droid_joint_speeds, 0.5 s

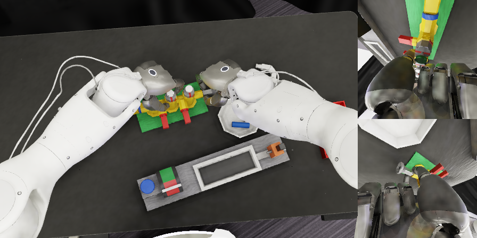R joints 100 -18 -59 70 -56 -18 -3, 540 -95 50, -2 19 -98, -99 -13 0, 20, tips -47 -84 197, -44 -109 195, -28 -76 99, -8 -78 92, 10 -84 81. L joints 72 -19 -2 58 -114 12 13, 524 3 70, -9 -15 -99, 82 -58 2, 29, tips -44 81 199, -43 121 200, -19 77 101, 2 79 94, 19 86 84. Camera 241 7 956, 25 -2 -97, -10 -100 0

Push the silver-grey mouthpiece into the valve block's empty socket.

[0.19, -0.08, -0.02, 0.14, 0.00, 0.08, 0.01, 0.68, -0.003, 0.008, 0.003, -0.004, -0.011, 0.004, 0.000, 0.000, 0.000, 0.000, 0.000, 0.000, 0.000, 0.000, 0.000, 0.00, 0.00, 0.00, 0.00, 0.00, 0.00, 0.00, 1.00, 0.000, 0.000, 0.000, 0.000, 0.000, 0.000, 0.000, 0.000, 0.000, 0.000, 0.000, 0.000, 0.000, 0.000, 0.000]
